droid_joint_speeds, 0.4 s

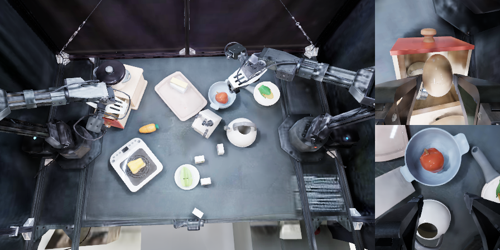R joints -33 -12 28 1 61 27, 171 -185 152, 11 18 -98, 51 -85 -10, 56. L joints 22 -22 48 13 74 123, 116 322 107, 14 23 -96, 26 93 26, 41. Camera -275 18 974, 34 -1 -94, -3 -100 0

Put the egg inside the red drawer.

[0.00, 0.00, 0.00, 0.00, 0.00, 0.00, 0.11, 0.05, 0.06, 0.16, 0.02, -0.23, 0.00, 0.99]
